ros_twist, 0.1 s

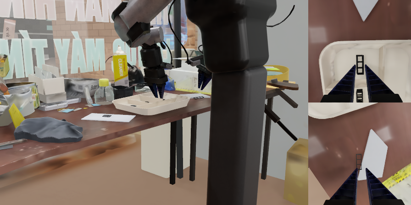R 243 -252 56, 30 10 -95, 89 -38 24, 22. L 340 -64 21, -4 -29 -96, -100 4 3, 25. Camera -508 952 285, 64 -74 -21, -76 -65 0

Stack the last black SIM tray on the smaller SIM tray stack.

right_twist: {linear: {x: 0.000, y: 0.000, z: 0.000}, angular: {x: 0.01, y: 0.00, z: -0.02}}
right_gripper: {position: 0.021}
left_twist: {linear: {x: -0.001, y: -0.001, z: 0.004}, angular: {x: 0.00, y: 0.00, z: 0.00}}
left_gripper: {position: 0.030}
